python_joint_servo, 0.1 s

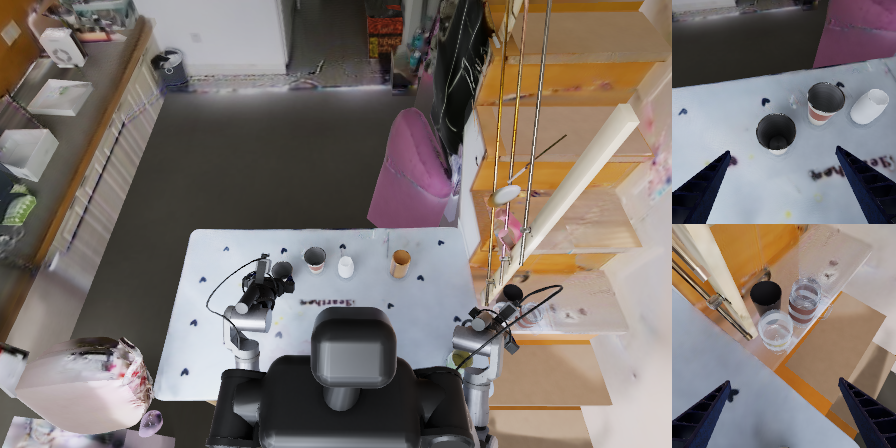R joints 8 -20 -26 -136 -4 90 -53, 281 -513 189, 45 -55 -71, -77 -64 1, 103. L joints -8 8 8 -137 15 83 93, 442 224 244, 80 -12 -58, -14 -99 0, 103. Camera -125 -9 1427, 54 2 -84, 0 -100 -2
right.servo_j([0.145, -0.355, -0.447, -2.367, -0.071, 1.572, -0.932])
right.gripper.move(0.103)
left.servo_j([-0.141, 0.145, 0.146, -2.388, 0.259, 1.451, 1.625])
left.gripper.move(0.103)

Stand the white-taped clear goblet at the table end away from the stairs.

right.servo_j([0.144, -0.358, -0.451, -2.360, -0.078, 1.571, -0.933])
